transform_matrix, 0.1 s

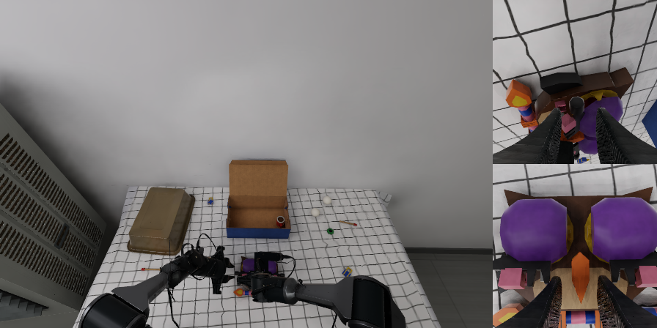R 199 3 67, 38 -1 -93, -3 -100 0, 26. L 217 106 76, 19 -50 -85, 97 -3 23, 26. Camera -67 48 936, 69 1 -73, 1 -100 0
right matrix: 0.925 -0.034 0.380 0.199 -0.031 -0.999 -0.014 0.003 0.380 0.001 -0.925 0.067; gripper: 0.026
left matrix: 0.139 0.973 0.185 0.217 0.865 -0.028 -0.502 0.106 -0.483 0.230 -0.845 0.076; gripper: 0.026

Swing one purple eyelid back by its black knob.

right matrix: 0.926 -0.038 0.376 0.204 -0.037 -0.999 -0.010 0.000 0.376 -0.005 -0.927 0.056
left matrix: 0.140 0.972 0.186 0.217 0.865 -0.029 -0.502 0.106 -0.483 0.231 -0.845 0.076; gripper: 0.025
